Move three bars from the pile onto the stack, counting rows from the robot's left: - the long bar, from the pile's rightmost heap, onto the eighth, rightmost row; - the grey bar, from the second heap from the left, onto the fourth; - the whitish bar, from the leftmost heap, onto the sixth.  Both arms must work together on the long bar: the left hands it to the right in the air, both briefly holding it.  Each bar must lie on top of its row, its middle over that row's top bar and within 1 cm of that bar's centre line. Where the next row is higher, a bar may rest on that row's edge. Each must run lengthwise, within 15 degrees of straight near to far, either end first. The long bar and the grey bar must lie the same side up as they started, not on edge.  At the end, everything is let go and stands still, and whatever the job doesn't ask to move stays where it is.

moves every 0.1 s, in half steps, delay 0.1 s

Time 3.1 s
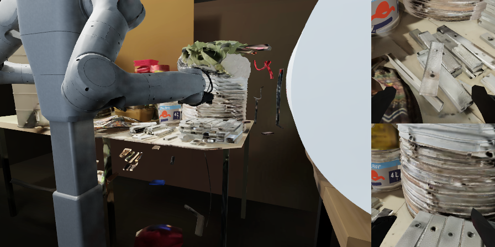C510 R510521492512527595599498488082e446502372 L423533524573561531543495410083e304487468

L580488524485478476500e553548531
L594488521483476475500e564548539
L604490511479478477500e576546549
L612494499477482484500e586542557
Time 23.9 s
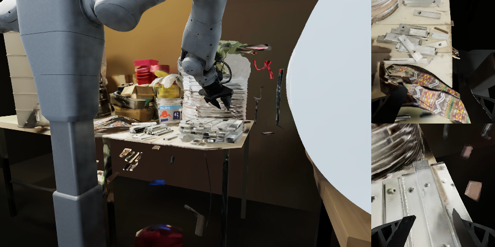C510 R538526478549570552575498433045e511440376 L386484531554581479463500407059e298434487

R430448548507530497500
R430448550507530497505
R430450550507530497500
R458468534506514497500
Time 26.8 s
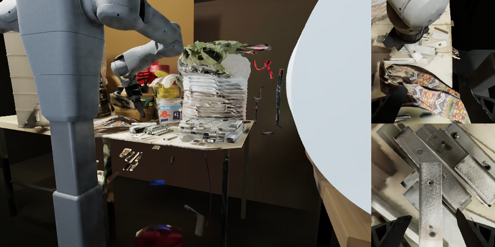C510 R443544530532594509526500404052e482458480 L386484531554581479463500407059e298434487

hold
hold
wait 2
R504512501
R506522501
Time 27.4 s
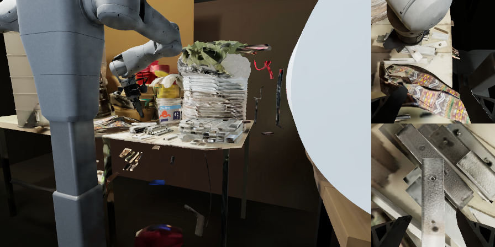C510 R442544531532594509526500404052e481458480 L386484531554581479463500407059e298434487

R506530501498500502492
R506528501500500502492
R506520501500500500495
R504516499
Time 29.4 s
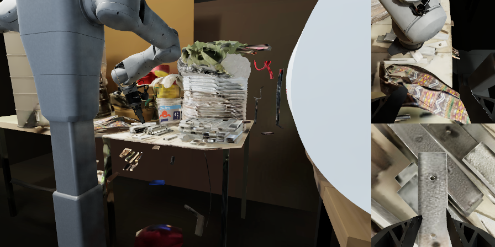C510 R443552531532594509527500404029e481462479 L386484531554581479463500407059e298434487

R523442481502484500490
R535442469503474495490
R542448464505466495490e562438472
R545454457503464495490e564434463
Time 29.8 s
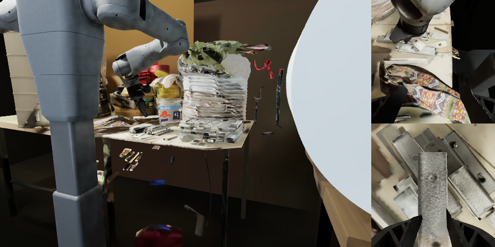C510 R448543526531594515540501408029e489455476 L386484531554581479463500407059e298434487

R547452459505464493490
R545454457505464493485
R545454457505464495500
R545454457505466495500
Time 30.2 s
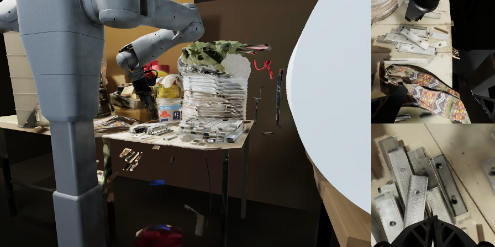C510 R458534518530592525562501421000e501444468 L386484531554581479463500407059e298434487

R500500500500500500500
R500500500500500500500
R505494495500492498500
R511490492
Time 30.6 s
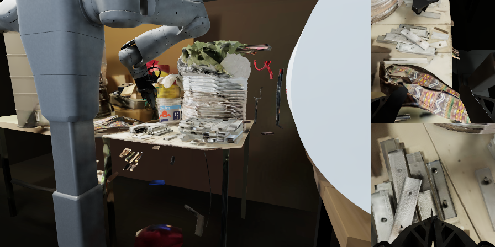C510 R460532515529592528568502426000e505441463 L386484531554581479463500407059e298434487

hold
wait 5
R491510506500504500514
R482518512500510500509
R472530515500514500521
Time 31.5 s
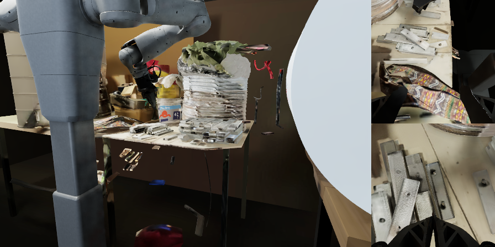C510 R460532515530591529568501426007e505441464 L386484531554581479463500407059e298434487

R467538520500518500514e448512550
R478526512500512500509e464500533
R485520515502508498516
R483522516500512498515
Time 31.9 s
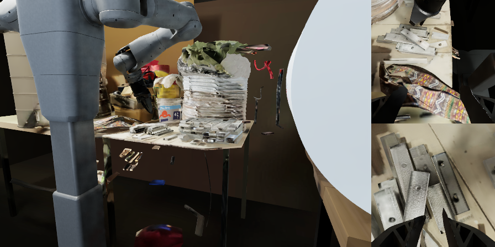C510 R455537518532591526561501421027e497443471 L386484531554581479463500407059e298434487

R478526510498512498509
R487516507500506500500
R489512506500506500516
R489512508500506500515
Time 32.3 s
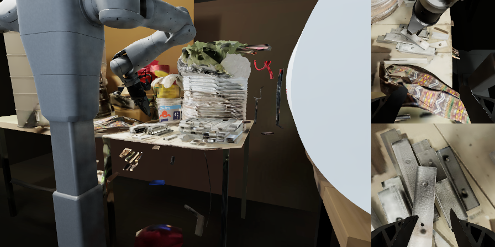C510 R452540520535591524557500418039e493446475 L386484531554581479463500407059e298434487

R487514507500506500508
R491512504498506500500
R491512504498506500500
R491510506500506500500
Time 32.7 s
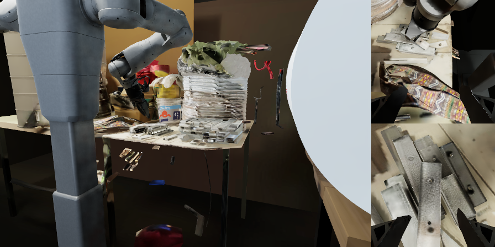C510 R450543522536590523553500415053e489448477 L386484531554581479463500407059e298434487

R491512504500506500500
R494508501
R498504500
hold
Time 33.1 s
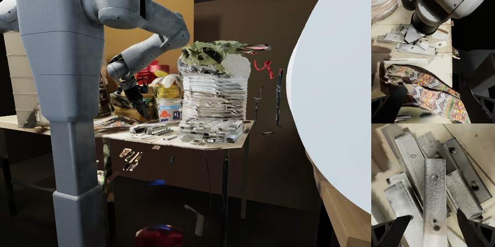C510 R448544523537590522551500414053e487449478 L386484531554581479463500407059e298434487

hold
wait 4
R506512501500500500496
R511522502498502500500
R515528503498502500492
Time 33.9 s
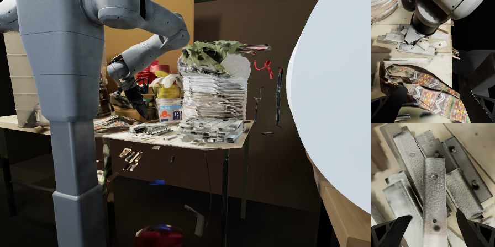C510 R448546523537591521550500414051e487450478 L386484531554581479463500407059e298434487

R515524505500502502494
R513518504
R509514502
R504514501
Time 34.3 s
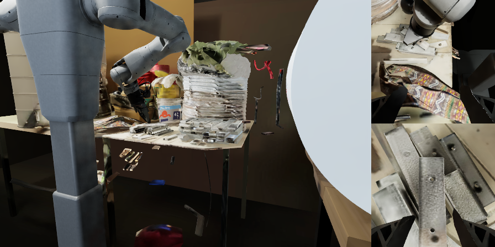C510 R450550523536591521550500413045e488453477 L386484531554581479463500407059e298434487

R502516502
R502512502
R500512502
R500512502
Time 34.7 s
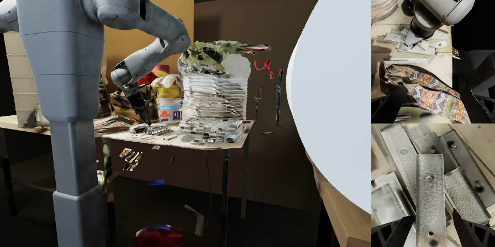C510 R451553523536591520549500413045e488455477 L386484531554581479463500407059e298434487

R500508502500498500460
R500504502500498500460
R501502504502500500470
R500502502502500500472
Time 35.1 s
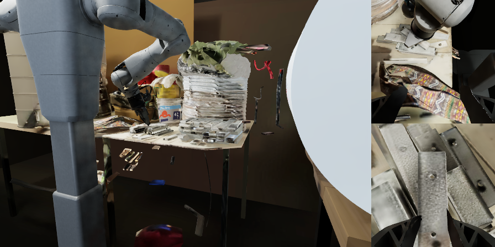C510 R451554523536591520550500413029e487455477 L386484531554581479463500407059e298434487

R500502502500500500472
R500502502500500500472
hold
R500488500
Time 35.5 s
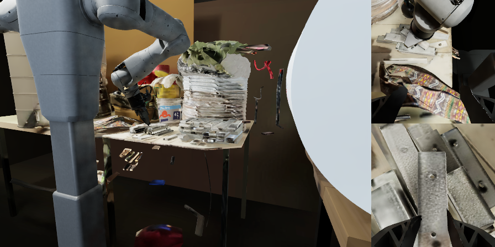C510 R451554524536591521550500413029e488455477 L386484531554581479463500407059e298434487

R500476500
R513454491502492498490
R527440483502484498490
R543438469504474497490
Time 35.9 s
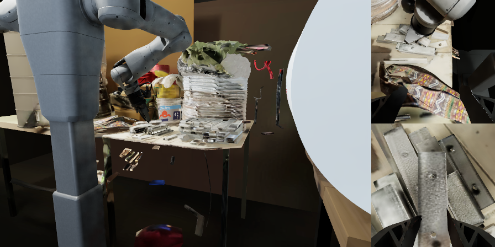C510 R452548522536591522553500415029e491451475 L386484531554581479463500407059e298434487

R554442461504468497490
R557446455504466497490
R557444457504466497490
R555444455504466497490
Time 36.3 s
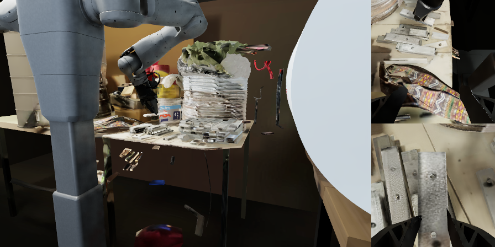C510 R463537514531590531571500429029e504440464 L386484531554581479463500407059e298434487

R555444457506468497490e558438399
R555444455506468497490e555444382
R559442454504466497490
R534464473502482500490
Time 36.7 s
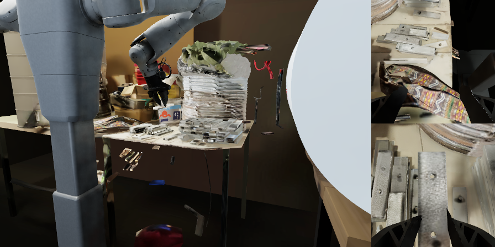C510 R474527505524588540586500449029e515430445 L386484531554581479463500407059e298434487

R511486494
R498496502
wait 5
R499500504502500502490e503506495
R494502513507498507490e509520482
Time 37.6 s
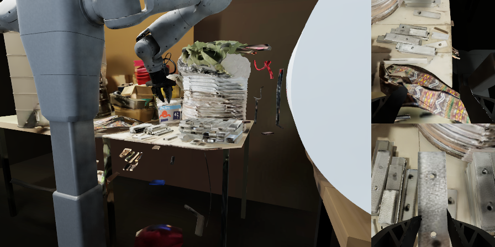C510 R477524503522588542588500453029e519429434 L386484531554581479463500407059e298434487

R490506524511494516490e517538462
R498506531514494520490e521552441
R518506531518498519490e520562421
R539510521519498517490e514564404
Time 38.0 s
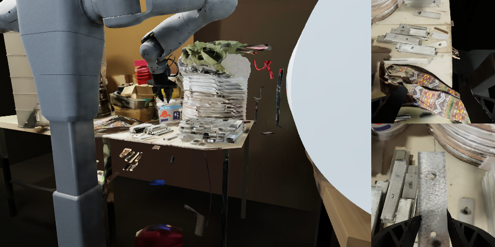C510 R475524509511585552590514458029e522436425 L386484531554581479463500407059e298434487

R568516503517500513490e503558385
R598522479511504506490e491544376
R623530450506506497490e478528372
R636536421498506490490e466508374
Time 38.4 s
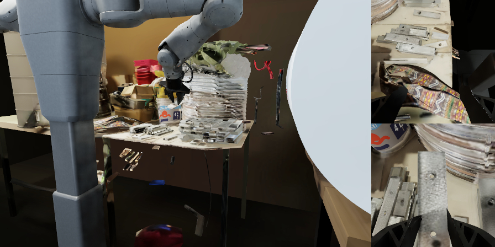C510 R490526509504579562589525462029e522446402 L386484531554581479463500407059e298434487

R638540392489508484490e458490384
R635536375484506481490e452474397
R618528370480504481490e453464413
R603522377479506484490e457462435
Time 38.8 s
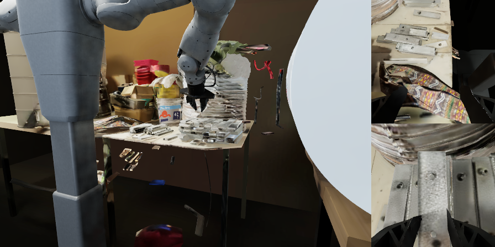C510 R516532488515581556590511459029e514444380 L386484531554581479463500407059e298434487

R573514401482504489490e467466455
R545508437486502492490e479478475
R519502472493502497490e492490489
R505500493
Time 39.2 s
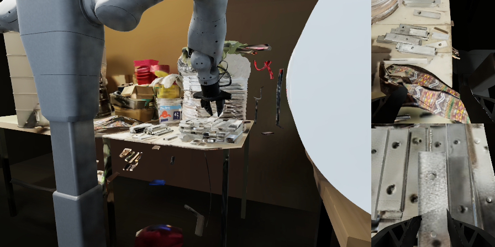C510 R529535471522586547590500457029e508439372 L386484531554581479463500407059e298434487

hold
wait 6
R503506507
R509510515
R510514520498502500490
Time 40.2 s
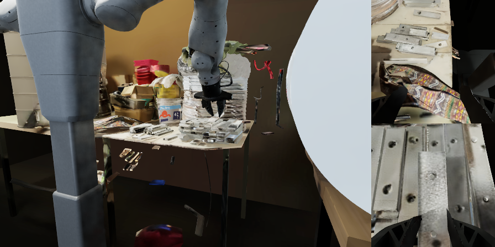C510 R530535471522586546590500456029e508439372 L386484531554581479463500407059e298434487

R512514520
R510512522498500500490
R510510519
R507506513498502500490
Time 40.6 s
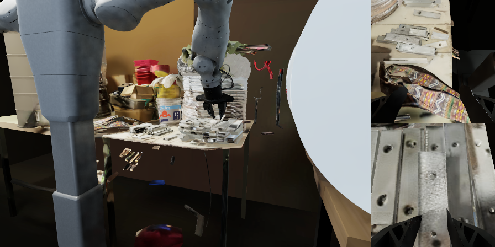C510 R532538475522587544589500455029e512441377 L386484531554581479463500407059e298434487

R503508507
R503510504
R500514502
R500512500
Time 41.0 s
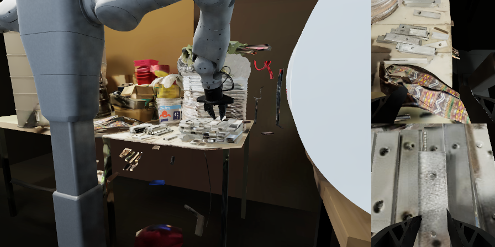C510 R533539476522587544589500454029e513442379 L386484531554581479463500407059e298434487

R498510500
R500510500
R498508500
hold
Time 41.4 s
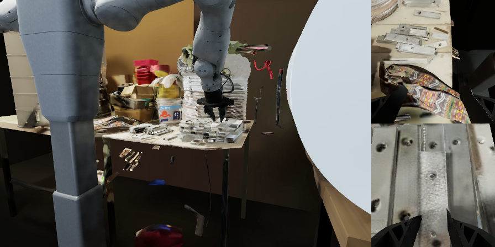C510 R533542476522587544589500454029e513443380 L386484531554581479463500407059e298434487

hold
hold
R498500502500498500514
R500500502500500500509
R500488498502500498507
